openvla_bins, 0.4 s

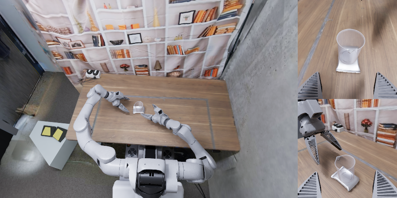R -12 90 1395, -60 -32 73, 74 -57 36, 119. L -183 59 1495, 63 38 68, 5 86 -51, 118. Camera 1404, 2 -52 -86

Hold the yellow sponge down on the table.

done
